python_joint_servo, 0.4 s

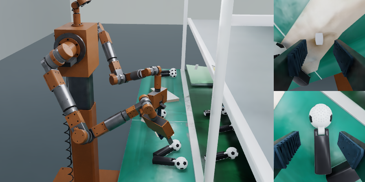R joints 126 -63 -101 -89 48 94 -28, 516 -315 85, 37 34 -87, 67 -74 0, 60. L joints -118 -121 131 -72 2 112 -21, 457 -1 69, 0 -1 -100, -47 -89 0, 42. Camera 522 -1775 875, -10 93 -34, 99 11 0
right.servo_j([2.195, -1.103, -1.755, -1.551, 0.837, 1.634, -0.482])
right.gripper.move(0.060)
left.servo_j([-2.056, -2.110, 2.292, -1.249, 0.034, 1.950, -0.370])
left.gripper.move(0.042)

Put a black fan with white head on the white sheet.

right.servo_j([2.203, -1.085, -1.754, -1.529, 0.859, 1.633, -0.523])
right.gripper.move(0.059)
left.servo_j([-2.061, -2.096, 2.311, -1.214, 0.007, 1.918, -0.395])
left.gripper.move(0.041)
